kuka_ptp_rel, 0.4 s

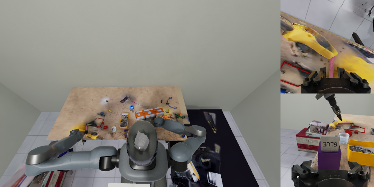R joints -11 47 -57 97 39 2 -38, 314 99 65, -17 89 -43, 98 19 0, 93. L joints 37 18 44 -104 65 -6 11, 316 617 43, 46 19 -86, -38 92 0, 30. Camera -122 -9 1254, 62 3 -78, 1 -100 -3

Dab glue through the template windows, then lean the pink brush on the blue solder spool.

R: GRIP(94.4)
L: PTP_REL {A1 0.22, A2 -2.83, A3 -0.32, A4 2.64, A5 0.68, A6 -0.24, A7 0.13}
L: GRIP(30.4)
